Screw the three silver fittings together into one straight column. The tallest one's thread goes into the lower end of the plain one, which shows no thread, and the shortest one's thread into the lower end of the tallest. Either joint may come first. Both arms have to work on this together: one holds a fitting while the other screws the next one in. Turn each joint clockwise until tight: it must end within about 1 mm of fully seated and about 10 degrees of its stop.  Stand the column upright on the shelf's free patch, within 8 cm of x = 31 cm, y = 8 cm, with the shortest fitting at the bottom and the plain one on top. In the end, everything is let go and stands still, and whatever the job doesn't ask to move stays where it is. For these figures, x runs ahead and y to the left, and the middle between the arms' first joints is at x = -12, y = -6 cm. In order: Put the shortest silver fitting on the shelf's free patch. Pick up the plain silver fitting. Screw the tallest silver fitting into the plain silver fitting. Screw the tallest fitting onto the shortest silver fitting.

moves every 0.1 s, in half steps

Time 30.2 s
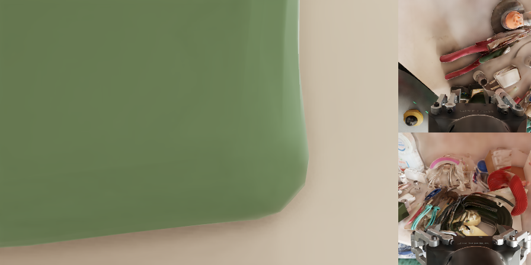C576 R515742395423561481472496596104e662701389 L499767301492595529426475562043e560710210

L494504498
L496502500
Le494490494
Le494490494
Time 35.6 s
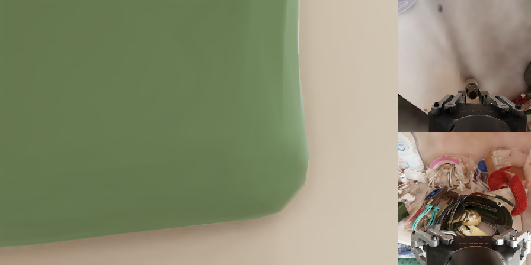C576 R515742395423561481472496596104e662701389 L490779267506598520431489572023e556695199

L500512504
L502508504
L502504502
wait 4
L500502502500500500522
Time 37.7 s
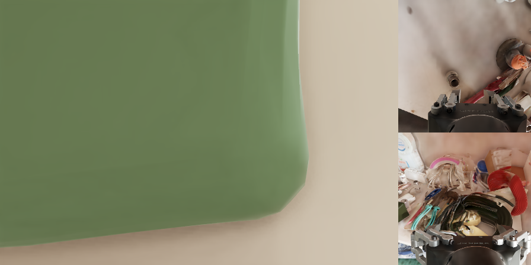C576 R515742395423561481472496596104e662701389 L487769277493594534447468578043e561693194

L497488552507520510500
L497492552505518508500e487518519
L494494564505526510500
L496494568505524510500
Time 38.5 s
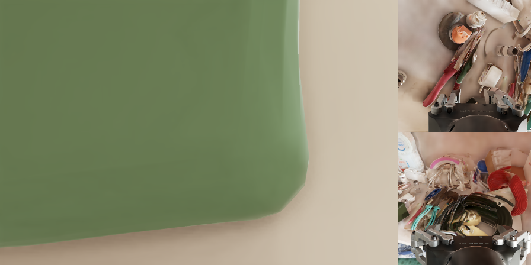C576 R515742395423561481472496596104e662701389 L486767303494591540480460589043e550699206

L502500570496524506500e447488541
L502500570496522506500e445480539
L499500544496516504500
L502498538496512502500
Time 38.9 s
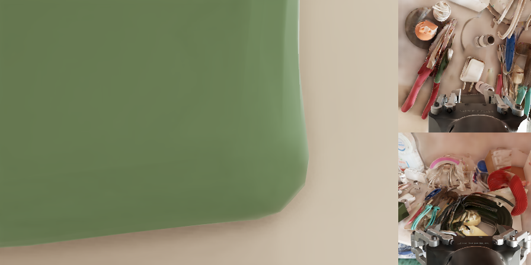C576 R515742395423561481472496596104e662701389 L487767314496592538493462592043e542697213

L502500536496510502500
L505500540496512502500e464476524
L504502528496510500500e465468516
L499498520496506502500
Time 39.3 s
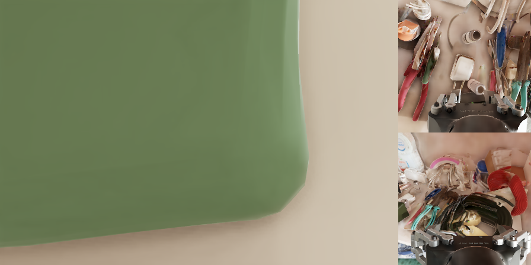C576 R515742395423561481472496596104e662701389 L488767320498593536499464593043e536694217

L501498518498504502500
L503500516498504500500
L501500512498504500500e481478509
L501500512498504500500e480474507
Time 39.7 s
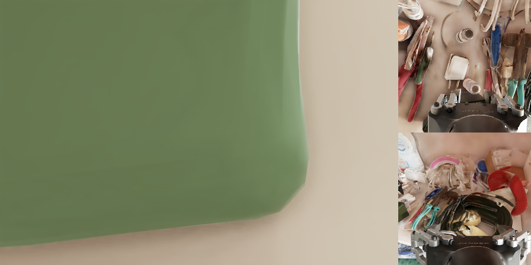C576 R515742395423561481472496596104e662701389 L488767324499594535501465594043e533692220

L499500510498504502500
L501500514498504502500
L501500510
L502498506
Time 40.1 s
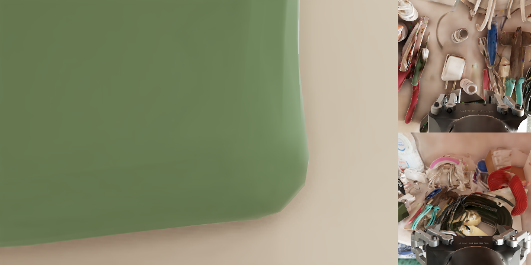C576 R515742395423561481472496596104e662701389 L488767326499594534504466594043e531690222

L500500500e494488498
Le494488498
hold
hold
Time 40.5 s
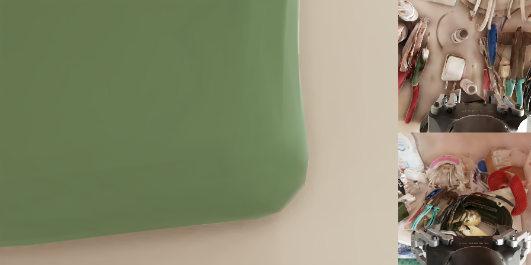C576 R515742395423561481472496596104e662701389 L488767326498594534504467594043e530689222

hold
L502522504494500500500
L502540506490500499500
L507536508490502499500
L504530504490500499500
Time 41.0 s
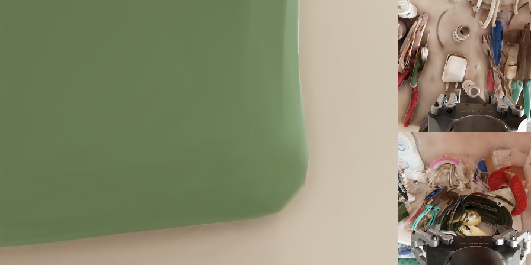C576 R515742395423561481472496596104e662701389 L488772326499596529504471596043e529690225

L502526504490500499500
L504524504492500499500e485490523
L504518502494500500500e485486515
L500514502492502501500
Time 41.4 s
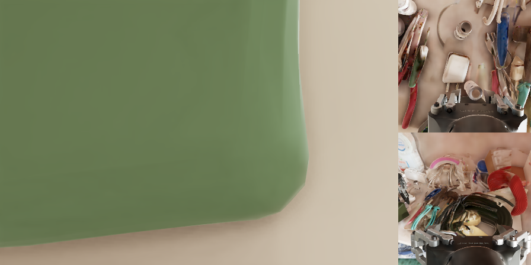C576 R515742395423561481472496596104e662701389 L489777327499597522504478597043e527689230

L500512504492500501500
L502512504492500499500
L500512502492500499500
L500508502
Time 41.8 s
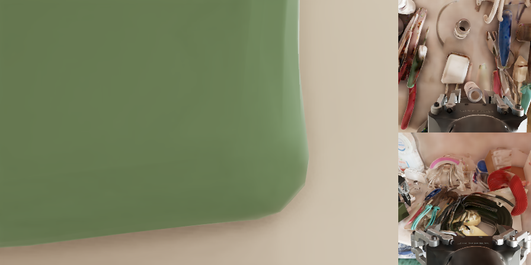C576 R515742395423561481472496596104e662701389 L489780327499598518504483598043e525689234

L500506502e492488505
L500508502e492488503
L498506502500502500460
L500502502500502500460
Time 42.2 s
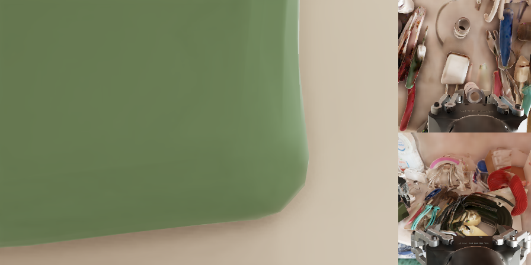C576 R515742395423561481472496596104e662701389 L489781327499599517504483598029e524688234

L500500502500500500468
L502500502500500500475
L502500504500500500475
L502500504500500500475
hold
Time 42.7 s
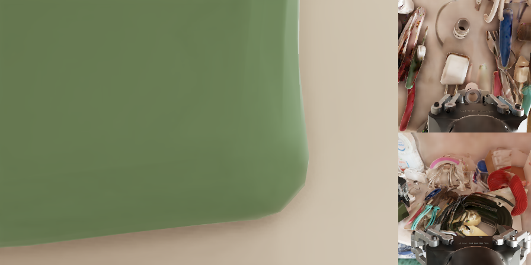C576 R515742395423561481472496596104e662701389 L489781328499599517504483599026e524688235

hold
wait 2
L500488502516496501490
L498474502532494502490
R481506477500492500493e489488547 L495472490530492504490
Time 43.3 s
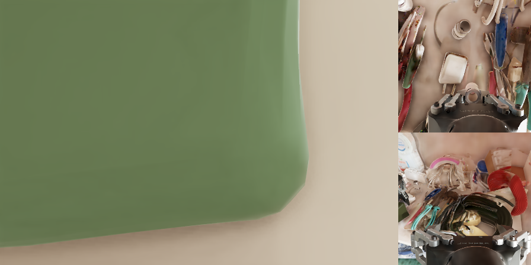C576 R515742395423561481472496596104e662701389 L489778328498596528502472596026e527689228

R463512456500486500493e471496574 L498472496526492504490
R458518443498482500495 L502472500524492504490
R456518443498482500491 L498472494522490503490e543518449
R453518445498482500492 L500470494524490504490e547520451
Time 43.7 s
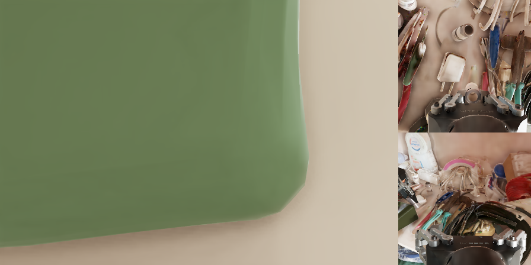C576 R505745383426560470460496592094e653703403 L488772328492589546496454589026e536691215

R453516447498482500495e440518560 L502470496524490504490
R453518447500484500491e438512562 L501470492522488505490
R455518447500484500492 L499466492522488507490
R458518443498482500495 L501468490520488505490
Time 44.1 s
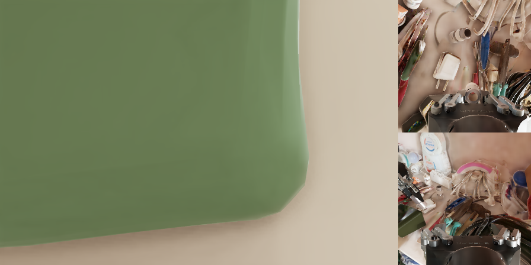C576 R496748372430560461449497586084e639707414 L488766326485580558491440580026e545692206

R455518447498482502491 L501468490520486505490
R455520447500482500492e423512543 L501466488520486507490
R455522447500482500495e419508545 L503468486517486509490
R455522447500482500491 L503468484517484509490
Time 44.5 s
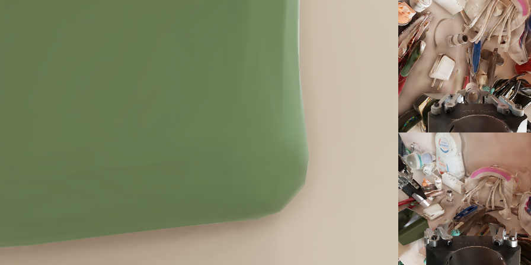C576 R487752360435559452438497579075e624710422 L488759324474570567487429569026e554692198

R455522447498484500492 L505466484517484509490e556508468
R455520447498484500495 L503468482515484509490e556506469
R457524447500482500491e419508517 L503468482515484509490
R457524447500482502492e417504517 L503470478515482511490
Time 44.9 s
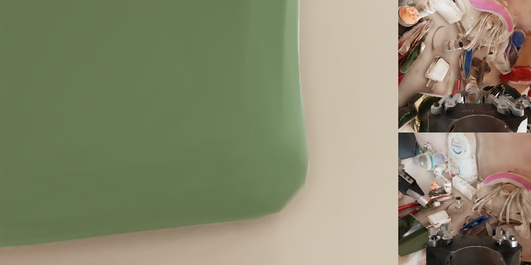C576 R480756350441559444430497571067e610714424 L488753321463561570484422560026e564693193

R457526449500484500495 L504472476513482511490
R459528447500484500491 L508474474511482511490
R457528449500484500492 L506474472509482513490
R463528452498484500495 L508478474507484512490
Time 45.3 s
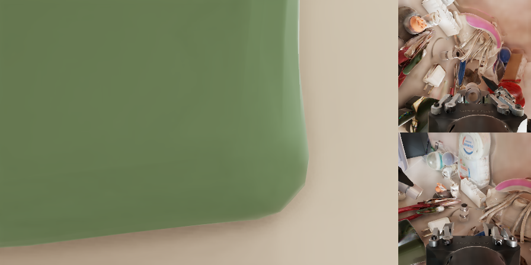C576 R471761337449558436421497561055e593717423 L488747315447550568484415550026e574691187

R474518470498490500500 L507486484506490506490
R481518479500492500492 L505490486504492506490
R481518477500492500492e462498498 L499488482503490508490
R484518475500494500495e464498496 L503492482502492506490
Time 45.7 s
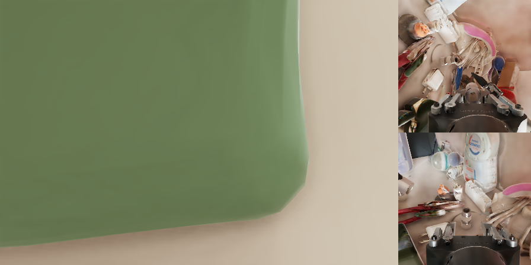C576 R467765331453557433417498556048e585718420 L489745312440545566485413546026e578690185

R487516483502494500500 L503494486502494506490
R489512485 L501494488502494506490e518504497
R491508487500496500500 L503498490
R495508490 L501496492500496502490
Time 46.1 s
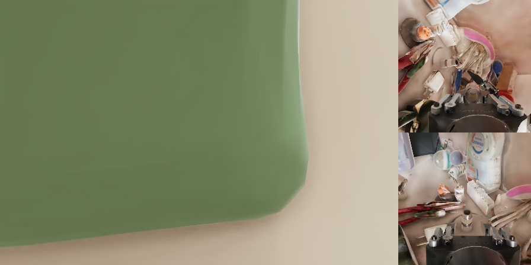C576 R465767329455558432416497554047e581718419 L489745310437543564485412545026e581690185

R493508492500496500500 L497494492500496504490
R495508490 L501494492502496504490
R493506492 L501496492
R495506492500496500500 L501498492500498502490
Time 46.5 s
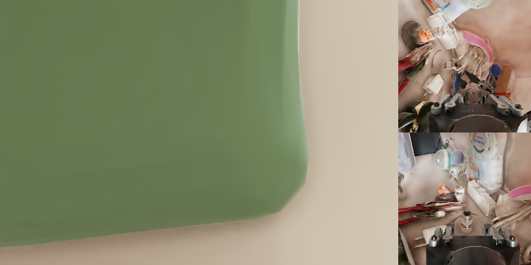C576 R464768327456557431414497552047e579719418 L489744309434541563486411544026e582690184

R496504496 L498496494
L500498496
hold
hold
L498496498
L498496498
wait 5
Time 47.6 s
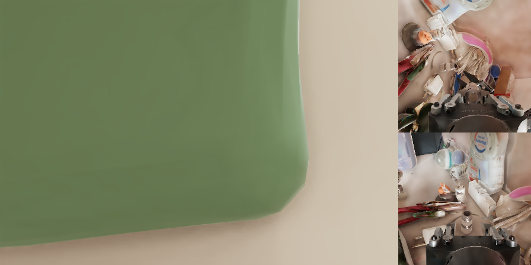C576 R463768326457557430414497551047e578719417 L489743308433541562486411544026e583689184

R493514486500500500495
R488524473500500500495
R489522477
R489518485
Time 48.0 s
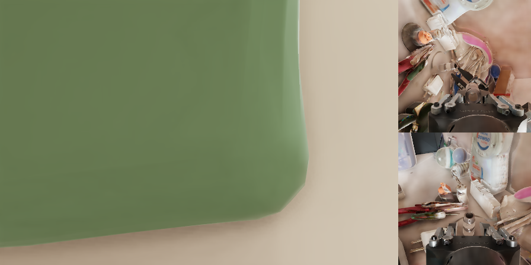C576 R461772322457557430414497550043e576721414 L489743308433541562486411544026e583689184

R487516487
R491516483
R493512492
R494510494
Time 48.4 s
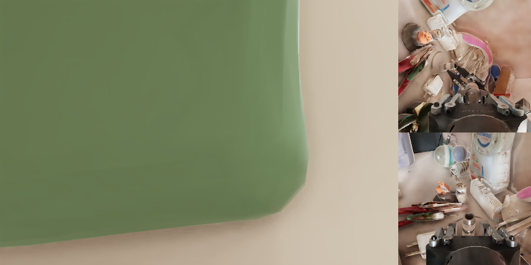C576 R460775319457557430414497550043e574722412 L489743308433541562486411544026e583689184

R494508494
R494508494
R494508494
R496506498
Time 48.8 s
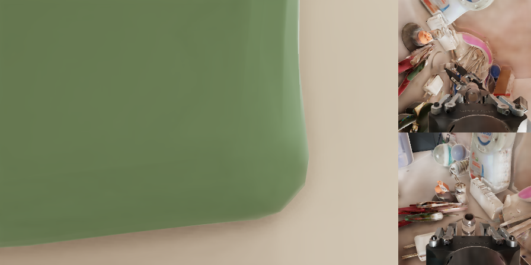C576 R459776318457557430414497550043e573723410 L489743308433541562486411544026e583689184

R496504496
R496504496
R496504498500502500460
R498502500500502500460
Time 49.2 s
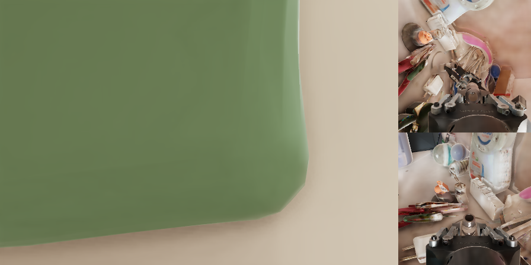C576 R459777317457557430414497551028e572723410 L489743308433541562486411544026e583689184

R500500502500500500470
R500500502500500500477
R500502502500500500477
R500502502500500500477
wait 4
R504486502507494510490
R508470503517488521490
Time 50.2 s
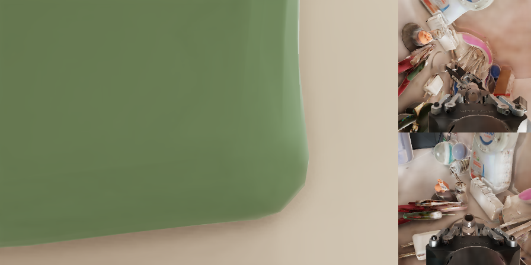C576 R459776318456558432413491548025e573722411 L489743308433541562486411544026e583689184

R512460499520484527490
R515456491518484527490
R516460493520486527490
R518462495520486527490
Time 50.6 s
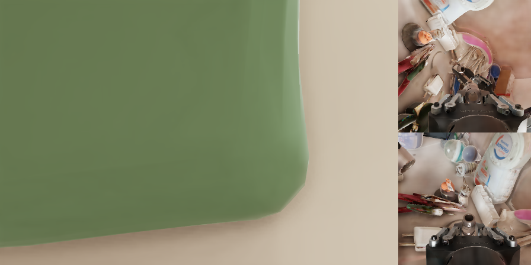C576 R461770319452560436412470538025e574719417 L489743308433541562486411544026e583689184

R522464493520488527490
R520466495520490527490
R525468492520490527490
R524468494520490527490
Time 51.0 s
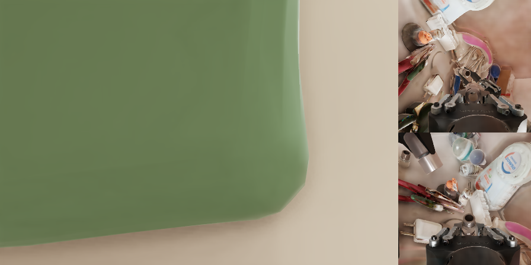C576 R465763320443559443420445523025e576714423 L489743308433541562486411544026e583689184

R527470492522492525490
R527472492522494527490
R531470488520496527490e522498507
R533474488522498525490e522504501
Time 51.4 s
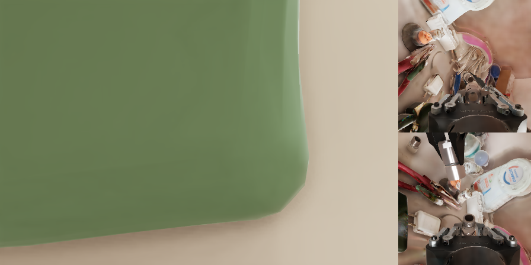C576 R469759321433557453432427510025e579713425 L489743308433541562486411544026e583689184

R533470484522502525490
R533468478520504525490
R536470468519512519490
R534472462517518517490e573592392
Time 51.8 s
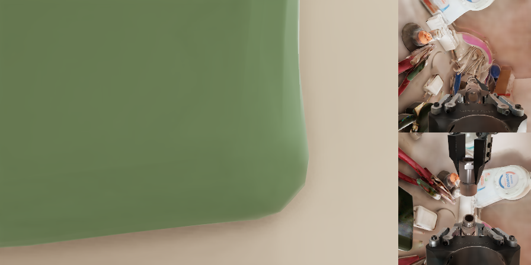C576 R474753318420551468446416500025e582717421 L489743308433541562486411544026e583689184

R526480464505510508490
R515498489498506498490e532526466
R496494504
R498492498
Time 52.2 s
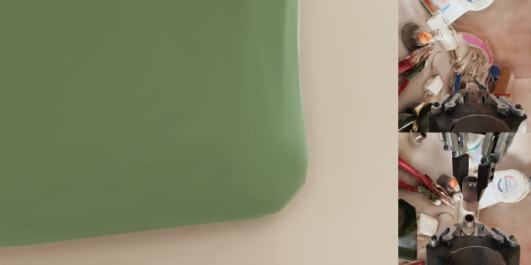C576 R476753315419551472447415501025e589725412 L489743308433541562486411544026e583689184

R500494498
R500494498
R500496498
R498496498
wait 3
L491506509
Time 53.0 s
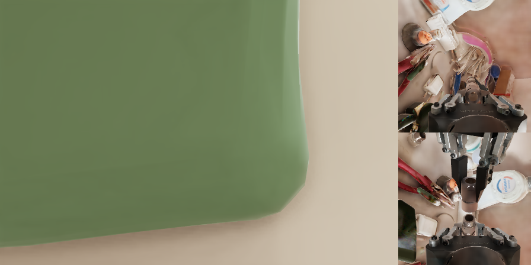C576 R476752315419551471447415501025e589725412 L489744308433541562486411544026e582690184

L483510517
L483510521
L491506511
L494508508
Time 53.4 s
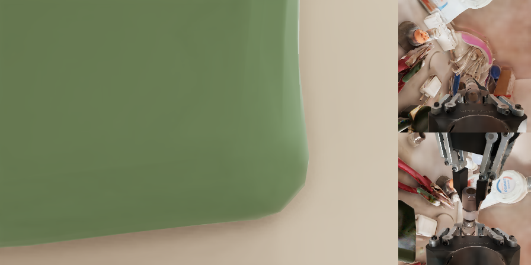C576 R476752315419551471447415501025e589725412 L486745311433541562487411544026e580693186

L491508509
L493508510
L495506510
L493506510
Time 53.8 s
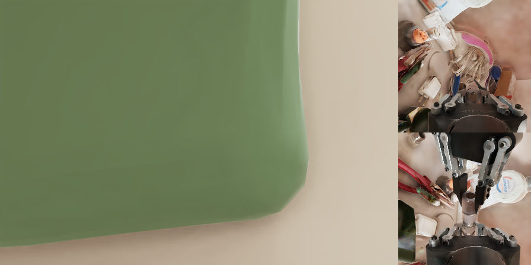C576 R476752315419550471447415501025e589725412 L485746312433541562486411544026e579694188

L495506508
L496506506
L496506506
L496504506472518524490
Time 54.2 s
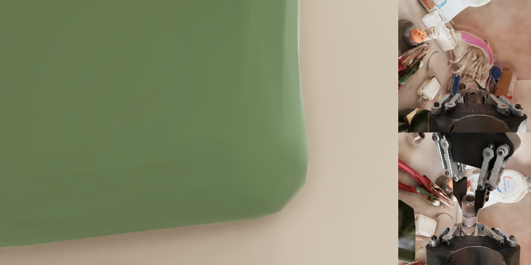C576 R476752315418550472447415501025e589725412 L484746313433541562491413548026e577695188

L498502504447536551490
L500504502440542558490
R504502498 L502504502440542556490e488486497
L502504502438542556490e490490497
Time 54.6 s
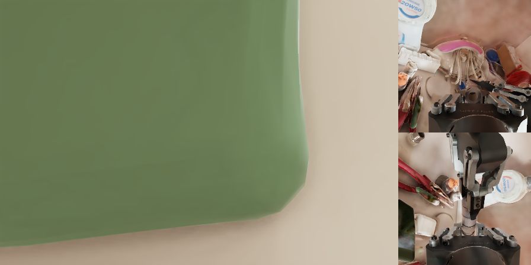C576 R476752315418550472447415501025e589725412 L484747314435541564542449575026e573691188

L502504502440542556490
L502502502466524532490
L502502502494506506490
L502502502
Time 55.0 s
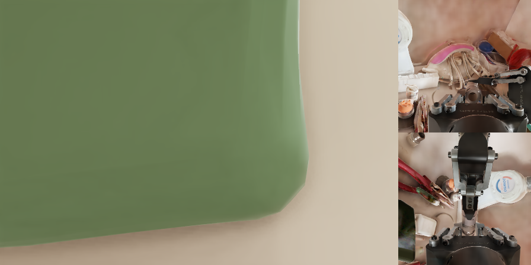C576 R476752315418550472447415501025e590725412 L484748314436541565560474576026e571690187

L502502502
hold
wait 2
L502500502474518524490
L500500502449536549490
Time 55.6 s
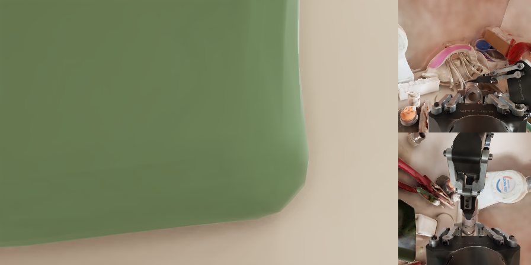C576 R476752315418550472447415501025e590725412 L484748314437542565569492572026e570688187

L500502504442540556490
L500502504442540556490
L500502504442540556490
L500500504442540556490e486488501
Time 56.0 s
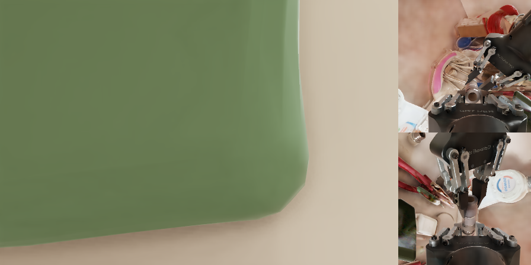C576 R476752316418551472447415501025e590725412 L485749314438544565577551539026e566684187

L500500502466522532490e496498502
L500500502494504506490
hold
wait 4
L498498502474518526490
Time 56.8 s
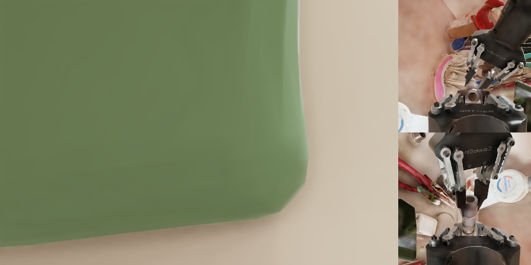C576 R476752316419551472447415501025e590725412 L485750314439544565574560529026e565684187

L498498502449534551490
L500500500466522532490
L500502500492506507490
hold
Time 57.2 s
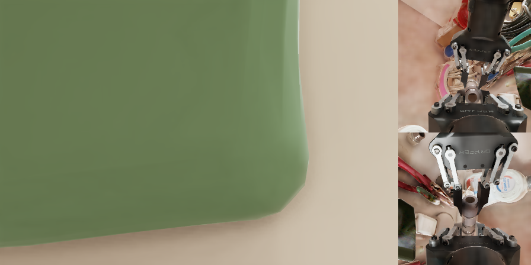C576 R476752316418550472447415501025e590725412 L485750314439545565562579504026e562681187

hold
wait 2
R500500498500500500523
R500500498500500500523
R500500500500500502519
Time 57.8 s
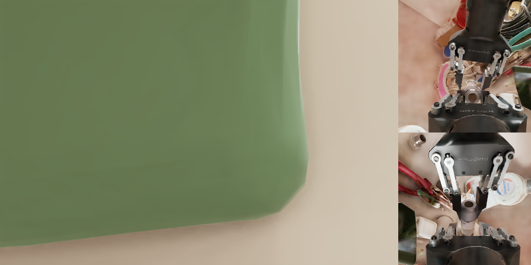C576 R477752314419550470447415501041e590725411 L485750314439545565562579503026e562681187

R495502510502502500506 L498498498
R495506510
R494500508
R498500506
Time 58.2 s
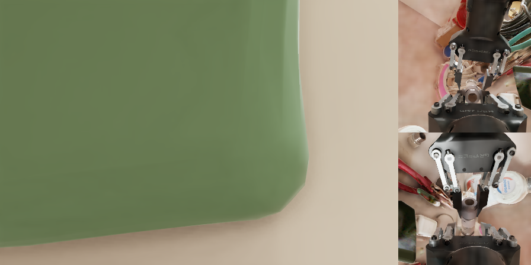C576 R476752315419551471447415501046e590725411 L485750314439545565562579503026e563680187

L519486479
L539474460
Re534516474 L541472459
Re542522467 L542472463502502496490
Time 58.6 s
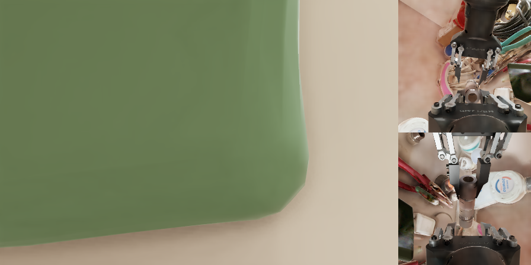C576 R476751315418550472448415500046e592726410 L490747308439546564562579503026e569676183

R504504498 L545472457504504494490
L541476457504504494490
R504506474494496494500e531526450 L539478454506504492490
R509516452489494485500e533536424 L541478451506506492490
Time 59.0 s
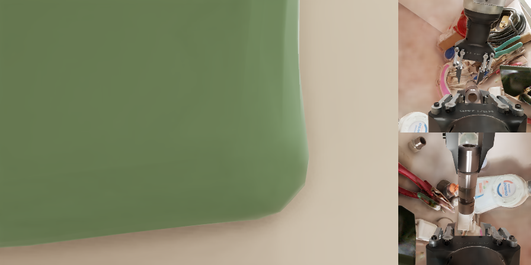C576 R477752311421552468445417502046e595729404 L500741298444545569566575504026e583665176

R509520456489496483500 L535482452505504492490
R506518468489496481500 L537482452506504492490
R508516470487494479500e512520443 L541480449507506490490
R504512476489494483500e518520441 L535486448505504490490
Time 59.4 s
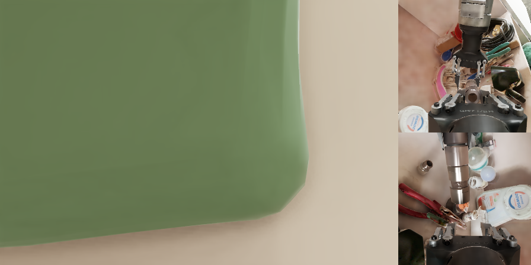C576 R479755303430559459434425506046e595733395 L508737288450546573570571504026e597655174

R507516480489496481500 L531482450506504492490
R509520481487494477500 L535480446506506492490
R505514482489494481500 L530486444505504492490
R505516482487494479500 L512492469522482465490
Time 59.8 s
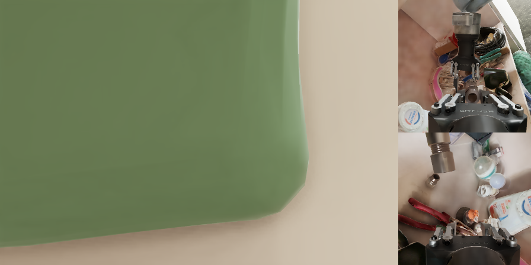C576 R482758297442564450423437509046e593735390 L515733278455545577577563509026e608648174

R512520473484492473500 L499498490540462434490
R508522474484492471500 L500500500547458427490
R508522474482492471500 L502500500547458427490
R508524476482492471500 L504502500547458425490
